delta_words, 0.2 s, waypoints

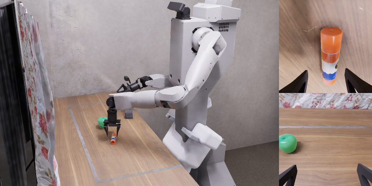R -143 748 2029, -88 35 -31, -34 -2 94, 89. L -168 875 1643, 0 98 -18, 100 0 0, 55. Camera 918, 0 34 94, 100 0 0

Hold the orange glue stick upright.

R left 1 up 1 away 2 L right 4 down 20 near 2 tipright 1 close 1
